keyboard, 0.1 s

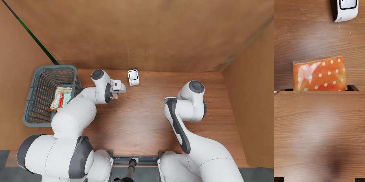R 265 859 257, -2 100 -2, 100 2 -2, 78. L -147 952 374, 17 99 1, 99 -17 4, 49. Camera 1179, 2 92 38, 100 -2 0

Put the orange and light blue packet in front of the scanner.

L> d19 f21 e1 x42
